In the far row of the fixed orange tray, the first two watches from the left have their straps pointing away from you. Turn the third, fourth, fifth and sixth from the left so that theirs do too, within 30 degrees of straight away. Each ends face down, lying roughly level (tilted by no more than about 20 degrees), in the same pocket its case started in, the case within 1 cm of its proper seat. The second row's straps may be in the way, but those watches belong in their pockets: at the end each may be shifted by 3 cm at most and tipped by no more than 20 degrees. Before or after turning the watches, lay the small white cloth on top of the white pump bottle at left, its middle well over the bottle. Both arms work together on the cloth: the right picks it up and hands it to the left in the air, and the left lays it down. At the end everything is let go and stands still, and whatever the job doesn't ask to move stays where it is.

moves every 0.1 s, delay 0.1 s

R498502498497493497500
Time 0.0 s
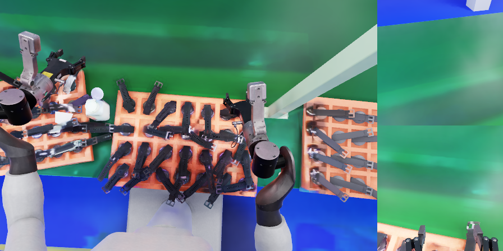C583 R542718302489560579599503512071e562707178 L410717335526559576595497469071e393700208

R496505496494487494500
R499504497493485491494
R498504497493485491494
R498503498493485492493
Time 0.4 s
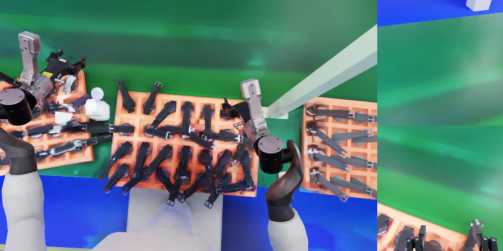C583 R540720300481568570595497530067e574702183 L410717335526559576595497469071e393700208

R498504497493484492500e545468524
R500504498494484491495e543463525
R501504498494485490500
R500504498493485491495
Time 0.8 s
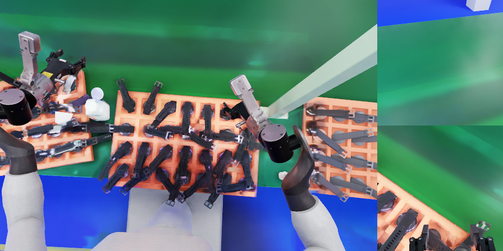C583 R539722298474577557585491552060e591690193 L410717335526559576595497469071e393700208

R499503498493485492500
R501502499494485491495
R500502499494485491500e517461529
R500502499494485491500e512463529
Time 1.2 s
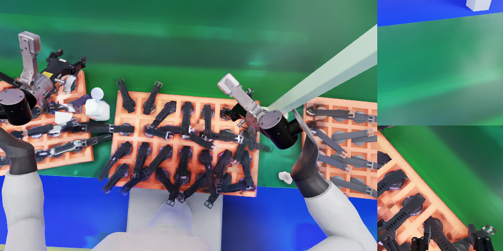C583 R537725296471586542570489571055e599676203 L410717335526559576595497469071e393700208

R501502500494485491500
R499502500494485492495
R499501500493485492495
R498502499493485492494
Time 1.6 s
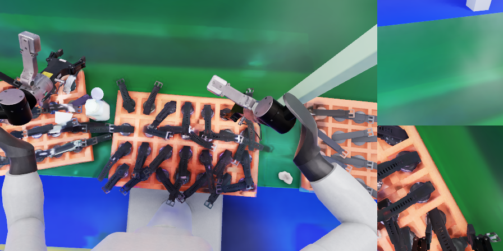C583 R536727294474593526551490586051e601665214 L410717335526559576595497469071e393700208

R497502500494485492500
R497502498494485492495
R497502498493485492500
R497503498493484492494
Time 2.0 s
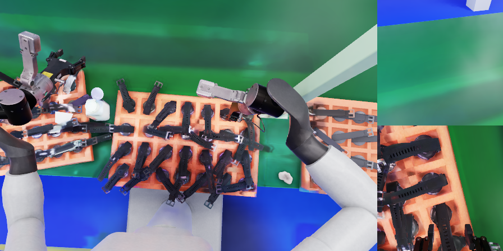C583 R535728293481598511529495595044e598658224 L410717335526559576595497469071e393700208

R497503499494484492500
R498501500497492496500e492483515
Re498488506
R504499503
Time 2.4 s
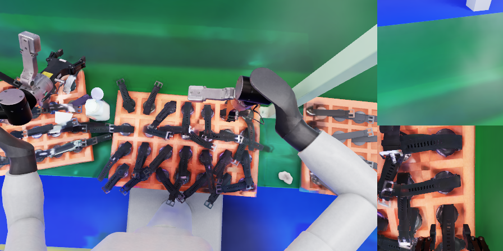C583 R534729292487599502513500599040e594653232 L410717335526559576595497469071e393700208

R502500501
hold
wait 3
R505509499500499500500
R508517498
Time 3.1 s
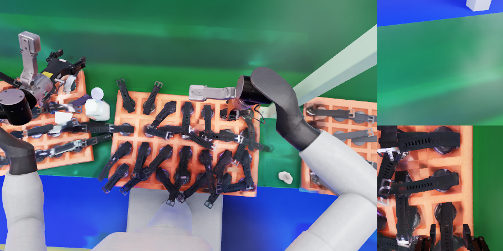C583 R535730292488599503513499599040e594652232 L410717335526559576595497469071e393700208

R508517496
R503515496e499498502
R501514498e498497504
R502511500
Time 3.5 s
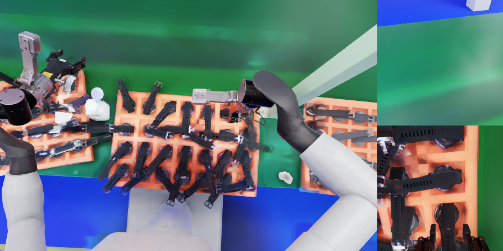C583 R537736291487599502513499599040e595652231 L410717335526559576595497469071e393700208

R499507500
R498507499
R498508498
R499509498
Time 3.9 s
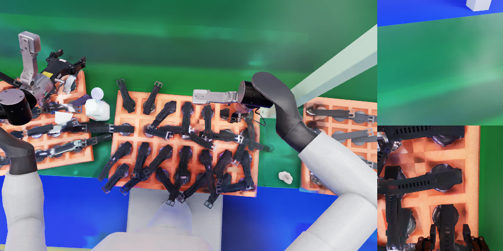C583 R537739292488599503512499599040e594653231 L410717335526559576595497469071e393700208

R499507498
R499506498e498497503
R499506499e498497504
R500503500500499499460
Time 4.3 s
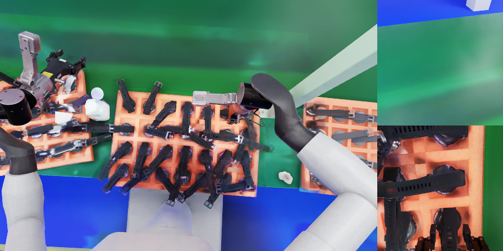C583 R537741291488599502513499599040e594653232 L410717335526559576595497469071e393700208

R499500500499500500460
R499500500499500500474
R499500500500500500482
R498500499500499500482
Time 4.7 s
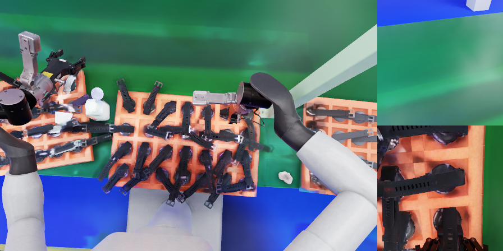C583 R537742292488599502512500599019e593652232 L410717335526559576595497469071e393700208

R499500499500500500482
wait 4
R500483501500498499490
R501466502500496497490
R501465509500491492490
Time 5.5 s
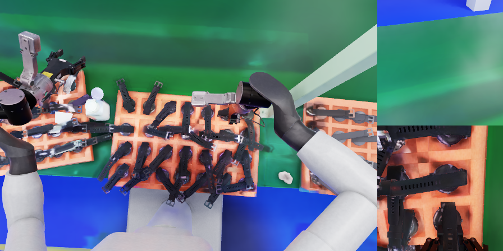C583 R537738291489599501510500599019e593651233 L410717335526559576595497469071e393700208

R502472512500487489490
R500485508501469493490
R500494505502453498490e494474507
R503499500500449499490e496476505
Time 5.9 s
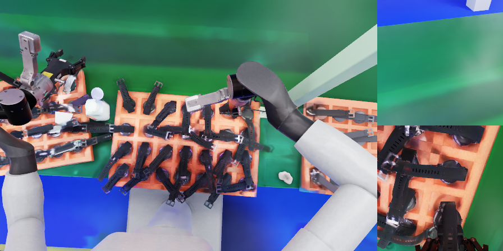C583 R537729294499600500483500599019e590643238 L410717335526559576595497469071e393700208

R504497503501449499490
R503498503501449499490
R502500501501449499490
R501500501500449500490
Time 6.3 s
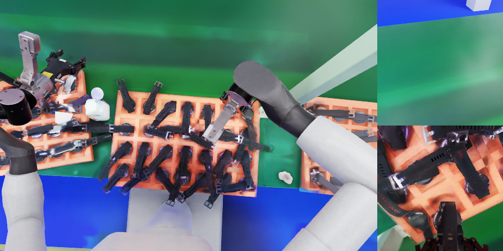C583 R537729294500600500413500549019e588636239 L410717335526559576595497469071e393700208

R501499501500449500490e494491504
R501503500498472500490e491493507
R501506498495494499490
R500508499495500499490
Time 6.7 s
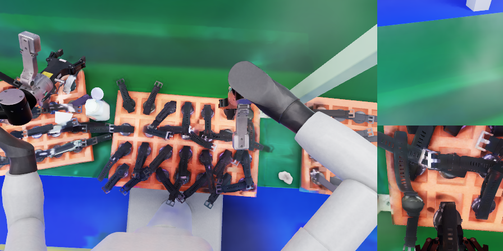C583 R537730293499600497400499497019e586634241 L410717335526559576595497469071e393700208

R499508499496500499490
R500508498496500499490
R500508497495500500490
R501508498495500499490
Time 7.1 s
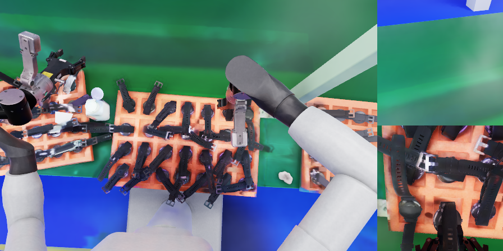C583 R536733292500600491400499497019e583635244 L410717335526559576595497469071e393700208

R501505499e493497505
R501502500e497495502
R501499502
R501499502
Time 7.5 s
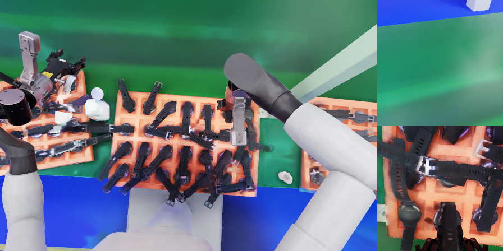C583 R536734292500599487400500497019e580635245 L410717335526559576595497469071e393700208

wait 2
R500505502
R499510503
R498512501
R498508500
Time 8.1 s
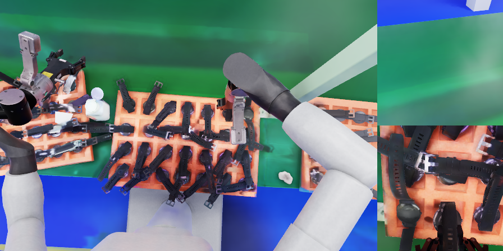C583 R536737293501599488400500497019e579636246 L410717335526559576595497469071e393700208

R499507500
R499507500
R499508499
R499506499
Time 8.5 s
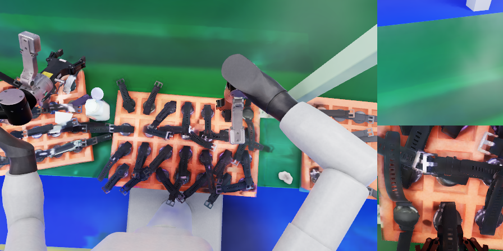C583 R536739293501599488400500497019e579638247 L410717335526559576595497469071e393700208

R500505499
R500505500
R499504500
R499502500
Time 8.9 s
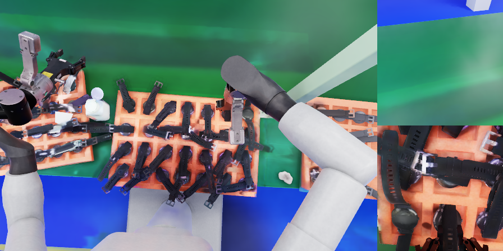C583 R536741293501599488400500497019e578639247 L410717335526559576595497469071e393700208

hold
hold
R499501499501500501522
R499501499501500501522
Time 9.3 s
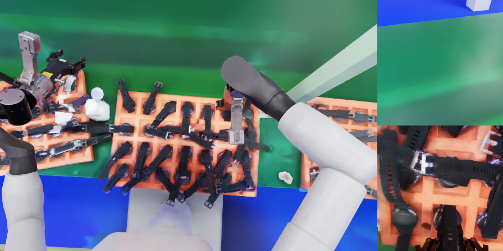C583 R536741293500599488400500497020e578639247 L410717335526559576595497469071e393700208

R500501499500500500517
hold
hold
hold
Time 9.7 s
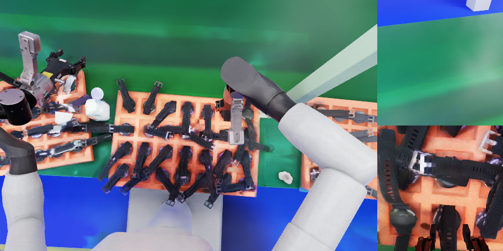C583 R535741293500599488400500497039e579639247 L410717335526559576595497469071e393700208

hold
R501488500
R500475500
R492472498498500500500
R484477493497500500500
R478489490496499500500
